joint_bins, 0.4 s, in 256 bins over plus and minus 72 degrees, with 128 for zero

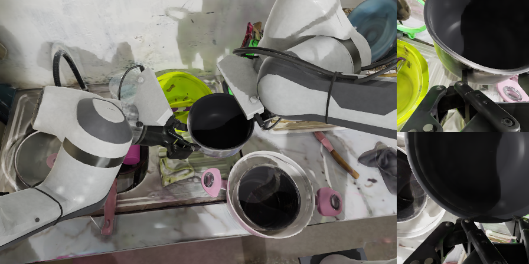R joints 41 -7 -15 -133 0 125 99, 440 -158 245, -1 4 -100, 96 27 0, 45. L joints -52 -5 16 -144 -85 146 -76, 390 -3 228, 6 -77 -64, -94 -25 21, 66. Camera 117 53 809, 44 -11 -89, -13 -99 6

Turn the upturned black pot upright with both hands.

128 134 127 127 130 135 126 129 129 135 129 130 122 125 136 192
